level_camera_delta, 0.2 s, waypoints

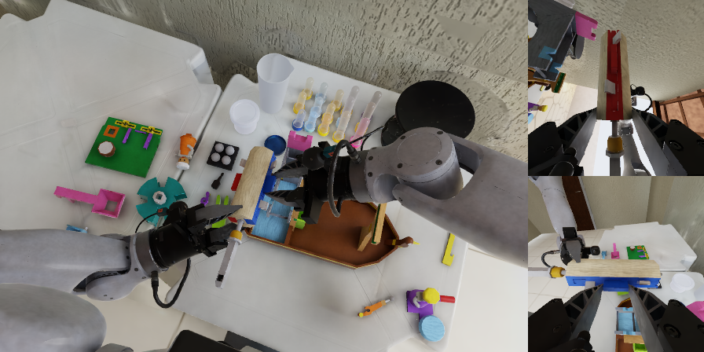R 16 582 231, -81 57 15, 27 12 96, 34. L -35 586 172, 93 -22 29, -29 -94 20, 46. Camera 897, 0 92 39, 100 0 0

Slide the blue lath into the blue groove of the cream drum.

R501500499500500500515 L500500501500500500454
